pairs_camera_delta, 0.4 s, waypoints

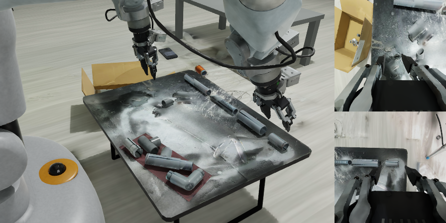R 288 29 839, 39 62 68, 50 47 -72, 63. L -58 -126 1109, 14 75 65, 59 46 -66, 42. Camera 823, 0 -84 -54

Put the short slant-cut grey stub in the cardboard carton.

R: position x=+0 y=+0 z=+0 rotation rx=+0.0 ry=+0.1 rz=+0.0 grip=+1 | L: position x=+42 y=+55 z=-84 rotation rx=+1.1 ry=-4.2 rz=-7.1 grip=+1
